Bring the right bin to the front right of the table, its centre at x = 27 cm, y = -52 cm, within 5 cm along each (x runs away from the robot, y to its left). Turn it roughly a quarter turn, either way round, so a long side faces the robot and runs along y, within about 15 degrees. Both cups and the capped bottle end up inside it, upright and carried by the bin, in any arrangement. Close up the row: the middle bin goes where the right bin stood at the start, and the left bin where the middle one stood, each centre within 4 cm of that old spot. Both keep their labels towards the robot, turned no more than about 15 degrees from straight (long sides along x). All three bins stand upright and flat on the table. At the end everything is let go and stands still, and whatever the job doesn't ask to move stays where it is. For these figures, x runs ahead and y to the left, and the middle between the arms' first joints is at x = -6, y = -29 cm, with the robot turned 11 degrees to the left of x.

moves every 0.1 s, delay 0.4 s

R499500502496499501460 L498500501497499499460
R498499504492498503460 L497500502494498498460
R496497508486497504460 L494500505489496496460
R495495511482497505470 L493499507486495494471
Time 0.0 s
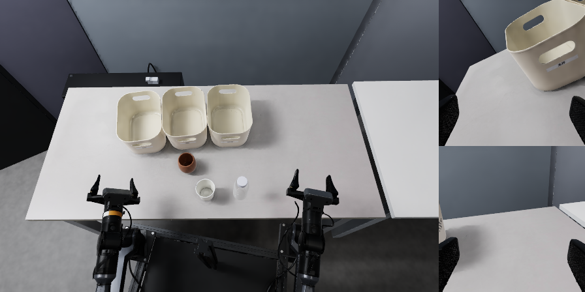C563 R573711332518507598598509481100 L405718333482523596588547505100

R494493515480496505484 L493497509485494493485
R494492518479496505495 L493497510484493492500
R493491523478496505500 L494497512484493491500
R492490527478495505500 L494497514484493491500
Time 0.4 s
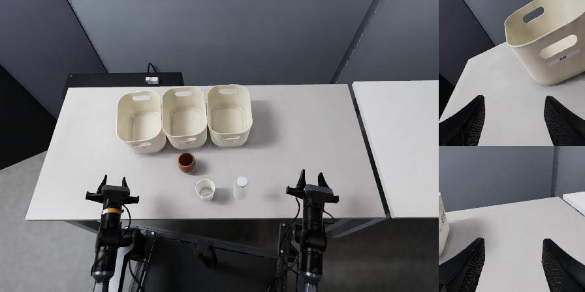C563 R572711334516517597598511482047 L404718334480530593588547504047

R491489533479495505500 L495496517484493491500
R490489537479495504500 L495495520483494492500
R489491540481495503500 L496496521485494492500
R489493541482496503500 L497497520486495493500
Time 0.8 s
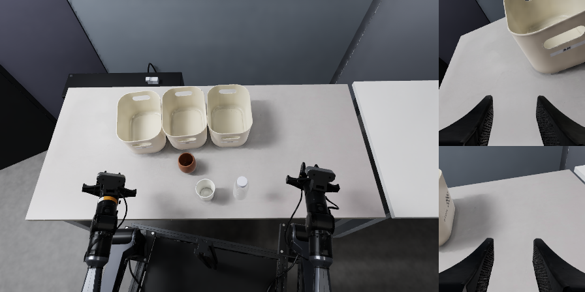C563 R569707340509544590598512484036 L401717338477550584592539503038

R491495536485497501500 L498498517489495494500
R491497537486497501500 L498498519489495494500
R489499538487497500500 L497498521489495493500
R489500540488496500500 L498498523490495493500
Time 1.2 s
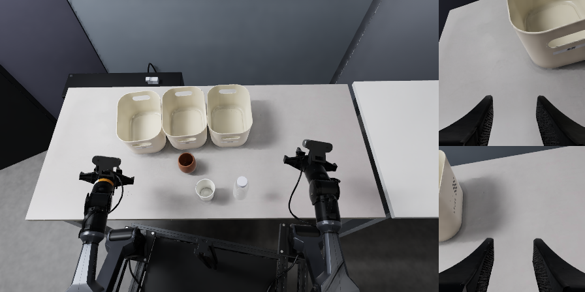C563 R565703353502562578598514487036 L400715344477565572595531502038

R487502540488496500500 L498498526490495493500
R486503540489496500500 L498499529489496493500
R485504539490497500500 L498500530489496492500
R484506539491497500500 L498502532490496492500
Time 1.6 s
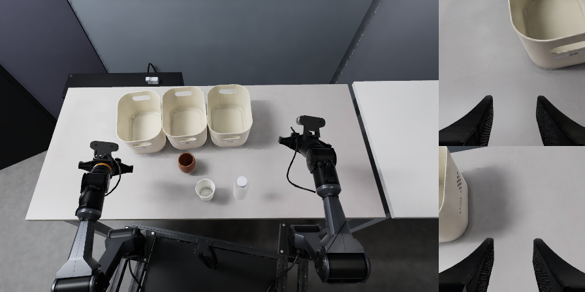C563 R561702366498574567598513488036 L399713351478574563597525504038

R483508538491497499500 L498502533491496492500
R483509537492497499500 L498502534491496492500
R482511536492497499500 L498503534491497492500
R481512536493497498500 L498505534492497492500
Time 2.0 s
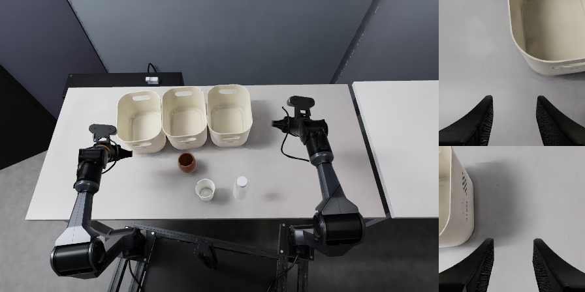C563 R556703379495581559599513491036 L398714362482583553598517506038

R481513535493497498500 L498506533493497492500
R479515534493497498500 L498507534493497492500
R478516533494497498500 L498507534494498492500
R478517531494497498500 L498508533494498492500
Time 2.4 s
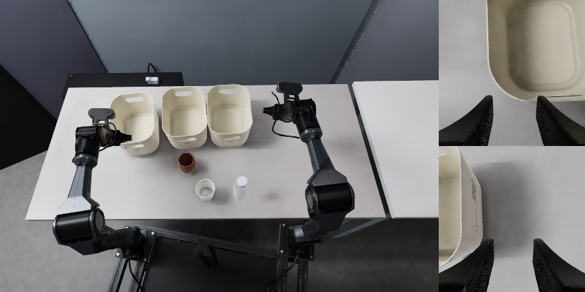C563 R549706392493585552599512493036 L397714374487588545599510509038

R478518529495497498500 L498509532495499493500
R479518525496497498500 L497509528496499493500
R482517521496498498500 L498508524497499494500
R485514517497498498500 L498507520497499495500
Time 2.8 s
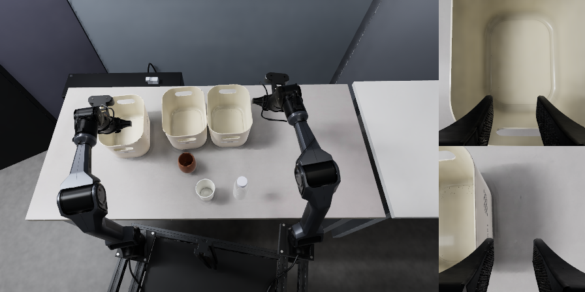C563 R542710402492588546599511496036 L396716384493591540599503511038

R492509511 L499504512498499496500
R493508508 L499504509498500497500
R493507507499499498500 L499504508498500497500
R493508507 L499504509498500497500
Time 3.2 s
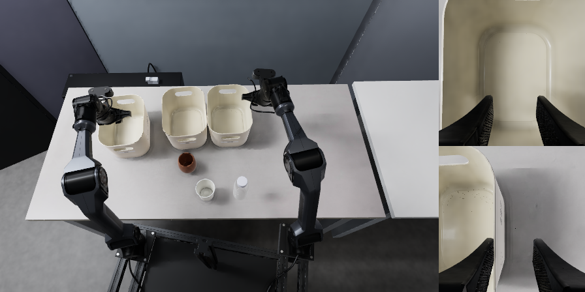C563 R534715410491590542599511499036 L394719394498593537599497513038

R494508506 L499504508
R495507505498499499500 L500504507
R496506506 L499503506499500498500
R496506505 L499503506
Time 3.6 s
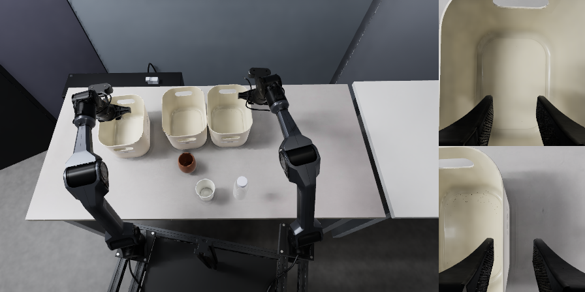C563 R530718413491591541599510500036 L394720398501593536599494513038

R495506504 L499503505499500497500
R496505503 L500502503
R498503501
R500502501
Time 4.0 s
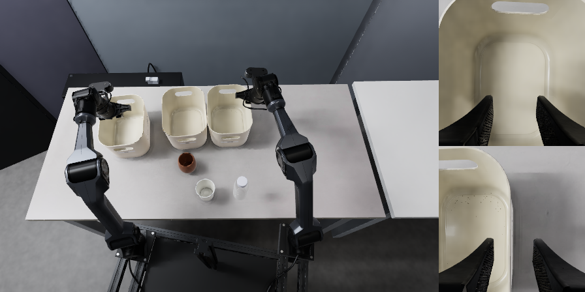C563 R529719415491591540600510501036 L394721400502594535599493514038

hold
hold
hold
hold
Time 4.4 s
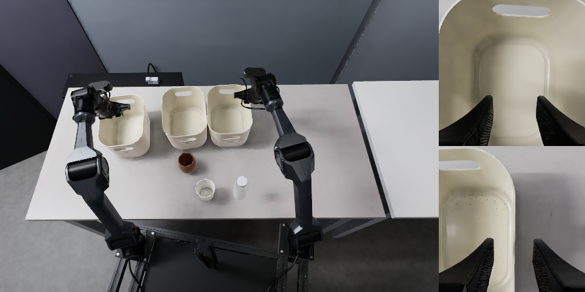C563 R527720415490591540599510501036 L393721401503594535599491514038

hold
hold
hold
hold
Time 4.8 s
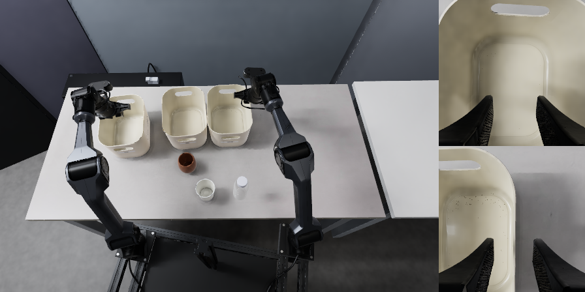C563 R527721415491591539600510501036 L393721401504594534599490514038

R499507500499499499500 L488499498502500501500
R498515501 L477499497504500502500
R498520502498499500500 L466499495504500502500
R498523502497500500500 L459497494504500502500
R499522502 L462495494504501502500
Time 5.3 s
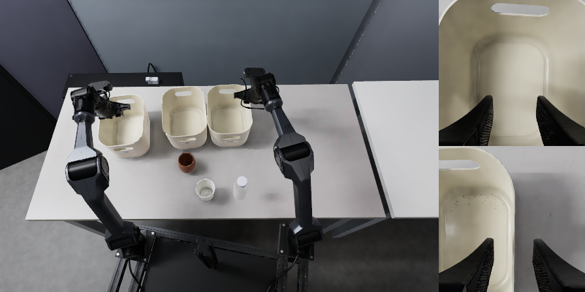C563 R527721415491592539600509501036 L393721401504594534599490514038

R498520502498500500500 L471506496501501501500
R497517502 L480515498499501500500
R498515502 L488521500497501500500
R498512502499499501500 L492520501
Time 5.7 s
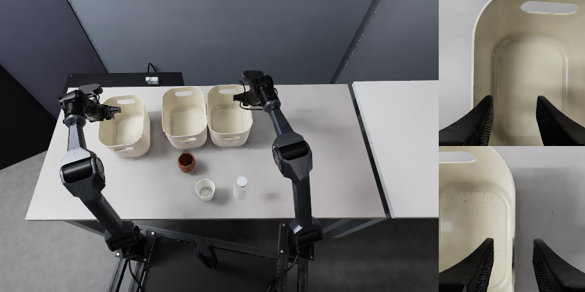C563 R527727416492593536600508501036 L380723398503593536599491514038

R499510502 L496518501498501500500
R499509502 L498515501
R499506502 L500514501499500500500
R498504502 L500513501
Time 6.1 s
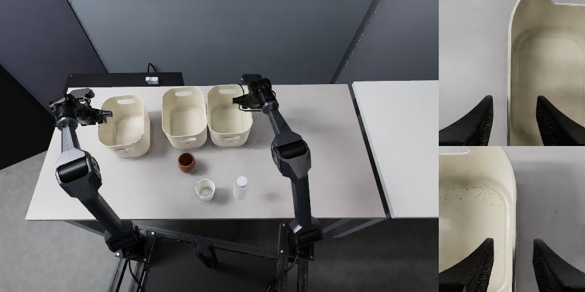C563 R527731416492593535600508501036 L375727397504594534599491513038

R499505501 L501512501499500499500
R499507501 L501512501
R499507501 L501512501
R498506501 L500510501499499500500
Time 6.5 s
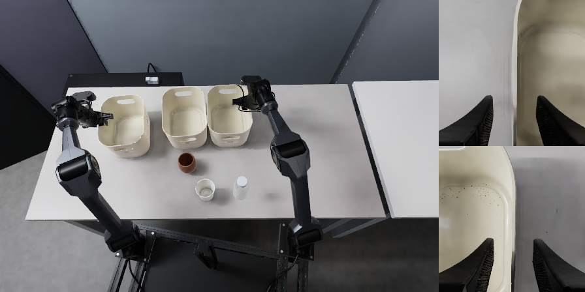C563 R527733416493594534600507501036 L374731397504595532599491512038

R499505500 L500507501
R499504500 L500504501
R498504500 L500502501
R498503500 L500502501
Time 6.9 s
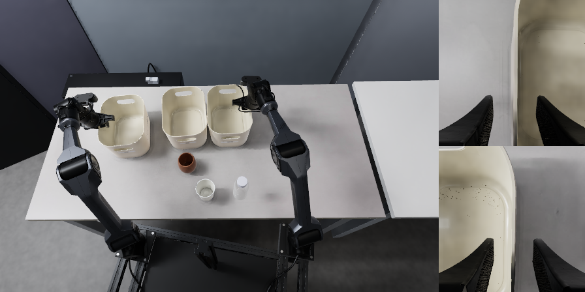C563 R527734416493594535600507501036 L375735397506595530599490512038

R499502500 L500502501
hold
hold
hold
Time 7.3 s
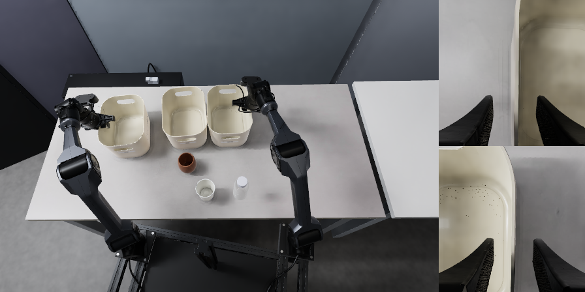C563 R526735416492594534600508501036 L375735397506595530599490512038

hold
hold
hold
hold
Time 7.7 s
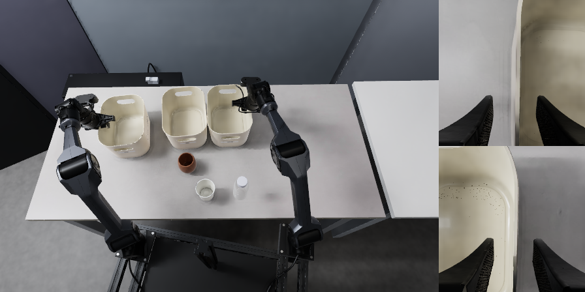C563 R526736416492594534600508502036 L375736397505595530599490513038

R501500500499500499464 L500500500500500500463
R501500500499500499464 L500499500500500500463
R501499500499500500480 L500499500500500500479
hold
hold
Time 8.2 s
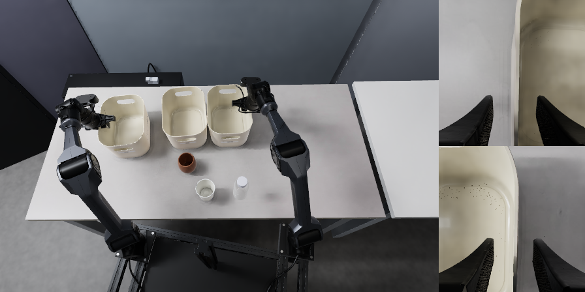C563 R526736416492594534600508502020 L375736397505595530599491513022

hold
R503496497500498500497
R506492494500495500497
R512492489500491500497
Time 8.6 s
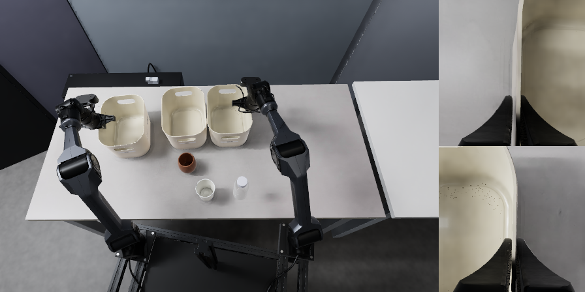C563 R526736416492594534600508502004 L375736397505595530599491513004

R516491485500487500497
R519492482501483500497 L505498499
R520493481502480500497 L510497498500501500498
R520493479503479500497 L519497496
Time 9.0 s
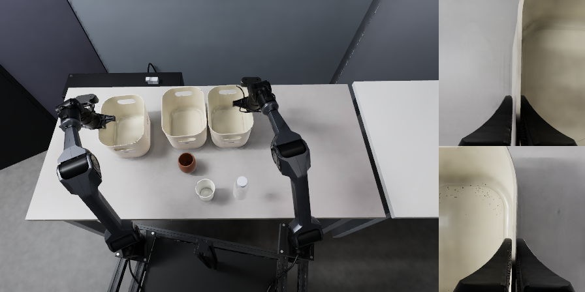C563 R528736415491594532599507507004 L375736397505595530599491513004

R520493479503478500497 L526496495500503500498
R519493478503478501497 L535496495
R518493478503477501497 L541496496501503499498
R516493478503479501497 L544496499
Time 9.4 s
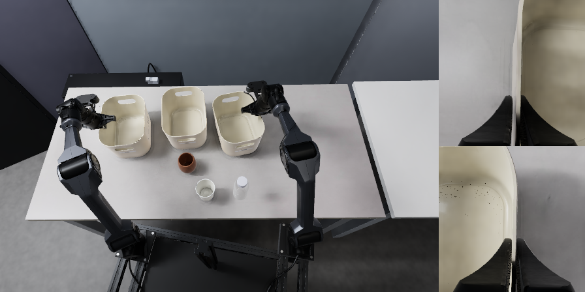C563 R536735408485595528596508527004 L377736397505595530599491513004

R513493479504481500497 L545496502502502499498
R509492483503485501497 L537496503
R508492483503485501497 L537495505502501500498
R509493481502485501497 L540495507
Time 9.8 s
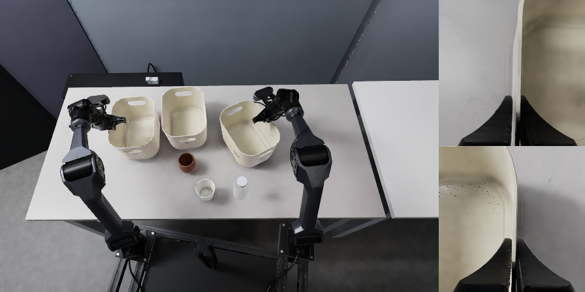C563 R543735401478595523588508548004 L388736395506596528599491509004

R508494481502486501497 L538496508501502500498
R508494479501485501497 L540496510502503499498
R508494477501484501497 L540495513502503499498
R507494478501486501497 L536495514502503499498
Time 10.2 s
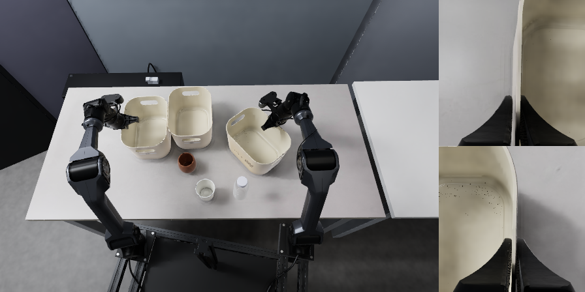C563 R548735395474594521576507565004 L402736397506596528599491507004

R508495476501485500497 L538495516502504499498
R508495475500485501497 L540495518501504499498
R507496476500486501497 L536495516501504499498
R506496476500486501497 L534495516501505499498
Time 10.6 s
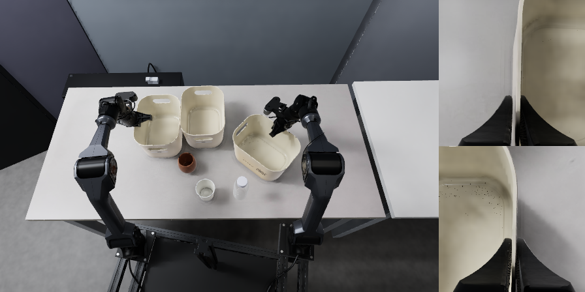C563 R552735389471594517565507576004 L413736400507596528600491504004

R504497477500487501497 L530495514501505499498
R503497479500488501497 L526495513501505499498
R502497481500490501497 L522496510501504499498
R501499484500493501497 L519497509501504499498
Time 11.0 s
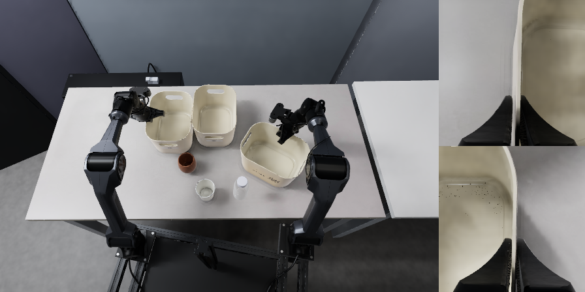C563 R556734382469594512552506585004 L424736405509596528600491498004

R500500486500495501497 L516497508501504499498
R500501488499496501497 L514498507501504499498
R500501490499496501497 L513498505501504499498
R500501491500496501497 L512499505500503499498
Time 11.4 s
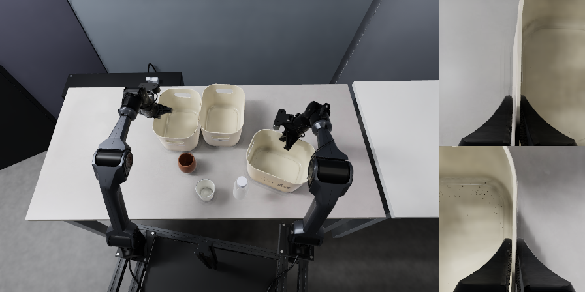C563 R558735377468594508539506592004 L432736410510595528599491493004

R500502490500496501497 L513499505500504499498
R500502490500496501497 L514500505500504499498
R500502492500496501497 L511500503500503499498
R500502494 L509500501
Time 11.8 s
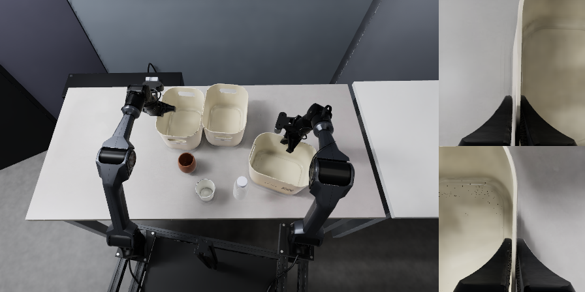C563 R559735375467594506536506593004 L435736412511595528599491490004

R499501495 L507500500
R499501495 L506500500
R499501495 L506500500
R500501496 L506500500
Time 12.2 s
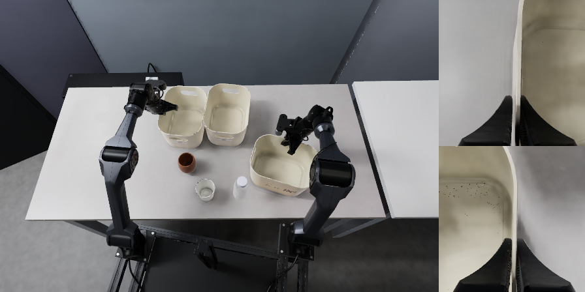C563 R559736373466594505534507594004 L436736413511595528599492489004

R500501497 L506500499
R500501498 L505500499
L504500499
L502500500
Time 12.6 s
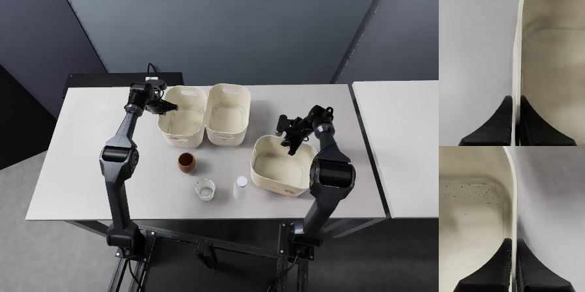C563 R559736373466594505532507594004 L437736413511595528599492489004

hold
hold
hold
hold
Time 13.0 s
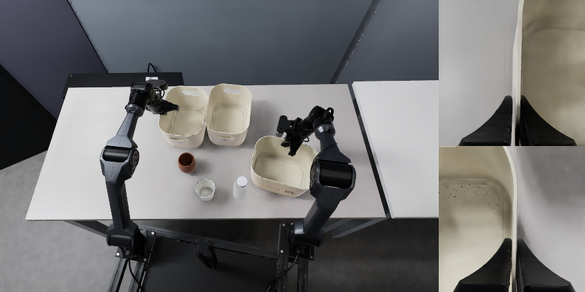C563 R559736372466594505532507595004 L438736413512595528599491487004

R500500500500501500540 L500499500501500500540
R500498500500501500540 L500498500501500500540
R500496501501501500540 L498498500501500500540
R500494502502501500540 L495497501501500501540
R499487502504501500540 L494492501503500501540
R499482502506501500534 L494487501504500501534
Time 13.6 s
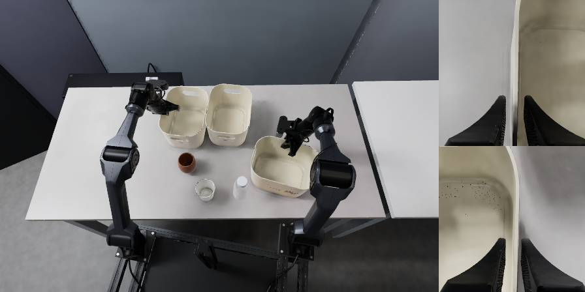C563 R559736372466594504532507595025 L439736413513595527599490487025

R493466498510502501517 L494475500508501500518
R488454494514503502505 L495465499512502499505
R476460489511504503500 L497465494514503499500
R467472487507504503500 L498470490514504500500
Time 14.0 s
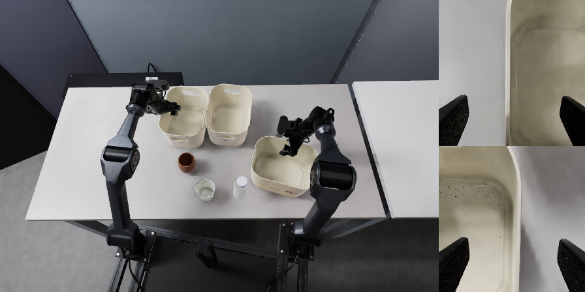C563 R559733371466594507532504595093 L440735413514595528598489486094

R461482485503504504500 L498475487513505500500
R471489491501504503500 L498483491509503501500
R471493491500504503500 L499487487508503501500
R467497490499504502500 L500490480508504501500
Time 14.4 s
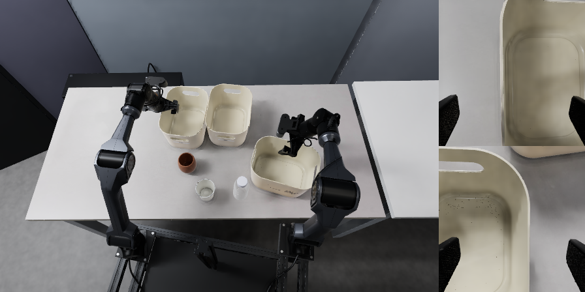C563 R554721367464591519533494594098 L440726410517591538598489482099

R460498488498505503500 L501491474509505501500
R469498492499504502500 L499492482508504500500
R470499492499504501500 L500493481508504500500
R467500490499504501500 L502495477508504501500
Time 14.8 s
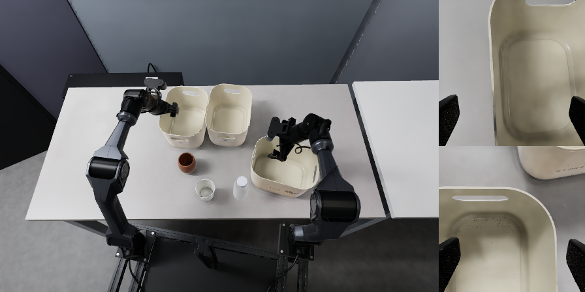C563 R543719362461590519536496593098 L442722405519588544597490477099

R462501488498505501500 L504496471508505501500
R472500492499504500500 L502496479506504501500
R472501492500504500500 L502497479506504501500
R468502490500504499500 L504499477506504501500
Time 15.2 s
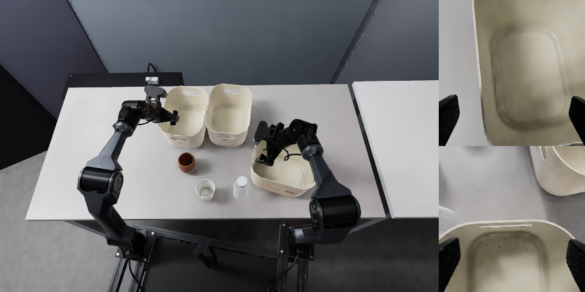C563 R533720358460590517538499593098 L443721398522585548596491472099

R463503487500504499500 L506500472506504501500
R472501491500504500500 L504499479505503500500
R472502491500504500500 L505501480505503500500
R468503489500503499500 L506503478505504501500
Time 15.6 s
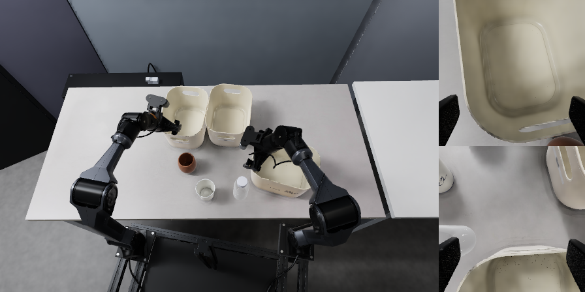C563 R522721354460590516540502592098 L446721389525582551594492466099

R462505486500504499500 L509505473505505501500
R472504491500503499500 L506503480504503501500
R472505492501504500500 L506505482504503501500
R468507490502503500500 L508507481504503501500
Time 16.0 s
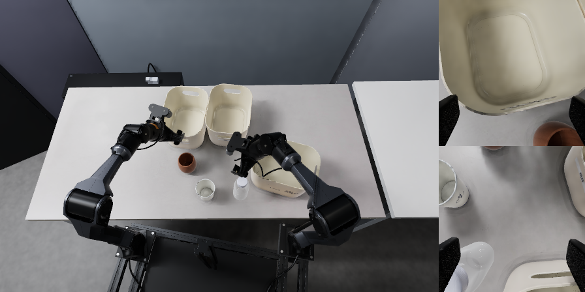C563 R512723348461591515542503591098 L450722381528580552592493462099

R462508486502504500500 L510511478503504501500
R471507490501503499500 L506508484503502502500
R471509490501503500500 L507511487502502502500
R470509490503503501500 L507513489502502503500
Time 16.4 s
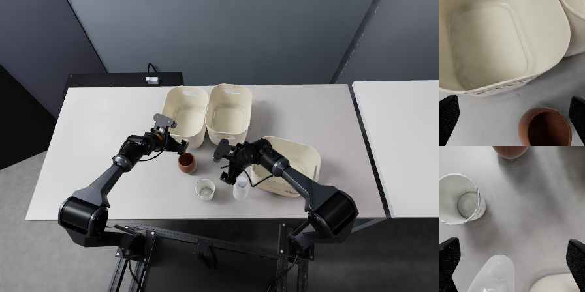C563 R502725343462592515544504590098 L455724373531579552590493457099

R468508490503503502500 L507514489502503503500
R471507491503503502500 L506513491501502503500
R480505495502502501500 L502510495501502502500
R484506498503502502500 L500510499501501502500
